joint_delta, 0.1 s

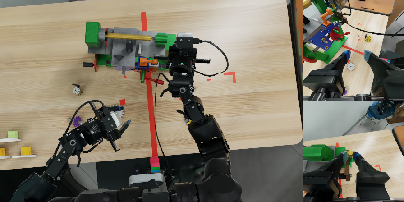R joints 34 6 -23 84 4 -30 -65, 452 -120 244, 76 -13 -64, -17 -99 0, 13. L joints -3 -67 29 119 -47 -28 21, 242 77 234, 36 -75 -55, -92 -39 -7, 37. Camera 175 0 1470, 8 -1 -100, -9 -100 0

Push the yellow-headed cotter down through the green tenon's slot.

R485491512488500507514487 L500500500500500500500501
